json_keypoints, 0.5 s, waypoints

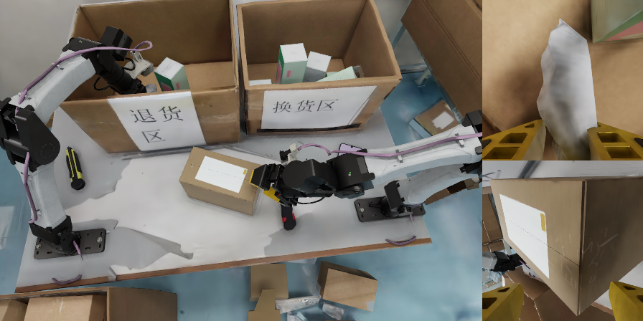R 56 -87 161, 30 71 -63, -25 -58 -78, 61. L 424 261 135, 24 -13 -96, -65 -75 -6, 25. Camera -205 -24 865, 44 -3 -90, -11 -99 -2
{"right": {"points": [19.9, -173.0, 236.7, 66.4, -63.8, 192.3, 46.5, -111.0, 129.5]}, "left": {"points": [394.7, 276.1, 250.1, 408.8, 243.7, 133.3, 438.4, 277.7, 136.1]}}

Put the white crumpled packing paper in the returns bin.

{"right": {"points": [20.1, -173.4, 236.8, 66.6, -64.7, 191.9, 46.9, -111.3, 129.9]}, "left": {"points": [393.6, 281.3, 235.4, 401.3, 254.4, 116.7, 429.5, 286.6, 119.0]}}
